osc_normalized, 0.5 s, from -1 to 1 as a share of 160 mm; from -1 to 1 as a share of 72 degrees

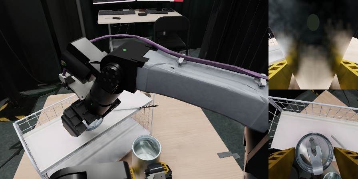R 267 93 260, 38 41 -83, 72 -70 -2, 85. L 211 -64 50, 100 8 -3, 8 -100 -2, 86. Camera -72 11 595, 79 -11 -60, -14 -99 -1

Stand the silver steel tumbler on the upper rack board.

[-0.118, -0.359, -0.020, 0.003, 0.004, -0.260, -0.30, 0.003, 0.001, 0.002, 0.000, 0.000, 0.000, -0.29]
